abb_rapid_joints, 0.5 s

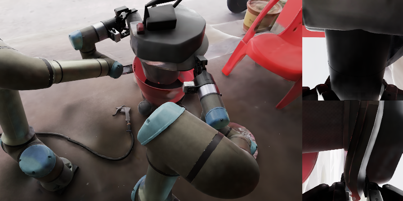R joints 71 -81 129 -231 -42 91, 586 -158 412, 88 47 4, -5 1 100, 30. L joints 76 -71 105 -215 -108 -90, 706 176 457, 85 -53 -1, -1 0 -100, 74. Camera -73 -208 975, 55 21 -81, 36 -93 0
T_ROB_R: MoveAbsJ [70.5,-80.7,129.2,-231.5,-42.5,90.6], vmax, fine, tool0;
T_ROB_R: g_MoveTo 29.7;
T_ROB_L: MoveAbsJ [76.1,-70.8,105.5,-214.6,-108.2,-89.5], vmax, fine, tool0;
T_ROB_L: g_MoveTo 73.6;

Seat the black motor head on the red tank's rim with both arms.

T_ROB_R: MoveAbsJ [70.5,-76.1,130.7,-237.6,-42.4,90.5], vmax, fine, tool0;
T_ROB_R: g_MoveTo 0.4;
T_ROB_L: MoveAbsJ [76.1,-68.1,107.6,-219.3,-108.3,-89.4], vmax, fine, tool0;
T_ROB_L: g_MoveTo 33.0;
